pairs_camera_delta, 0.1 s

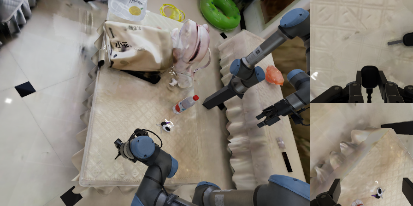R 545 104 938, -61 58 54, -41 35 -84, 88. L -161 240 867, -40 30 87, 69 72 7, 26. Camera 945, 38 -38 -84

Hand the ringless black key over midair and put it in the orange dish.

R: position x=+0 y=+0 z=+0 | L: position x=+11 y=-16 z=+8 rotation rx=+0.5 ry=+0.2 rz=+3.9 grip=-26
